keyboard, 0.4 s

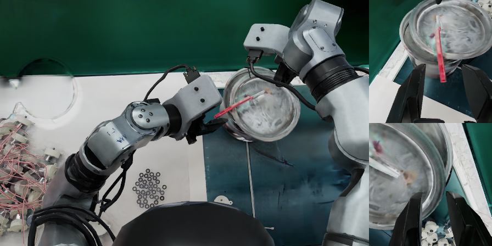R 187 579 257, -2 100 -3, 45 3 89, 23. L 59 563 184, 75 58 31, 41 -4 -91, 38. Camera 706, 0 96 28, 100 0 0

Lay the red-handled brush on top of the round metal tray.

R> a1 f1 w3 k1 l1 x1 L> d4 f1 w1 j1 x1
